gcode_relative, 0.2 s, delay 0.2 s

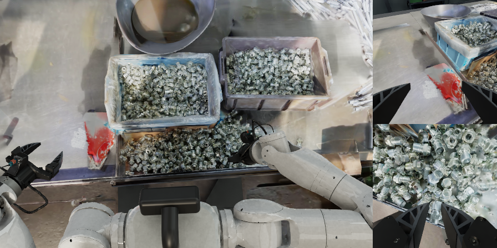R 239 -224 68, 13 32 -94, 28 -92 -28, 20. L 258 406 229, 75 -32 -58, -40 -91 -2, 90. Camera 17 -37 1169, 32 -1 -95, -4 -100 -1

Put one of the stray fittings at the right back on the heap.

T1 G91 G1 X0.7 Y0.3 Z-5.3 A0.0 B0.0 C0.0 S0.0
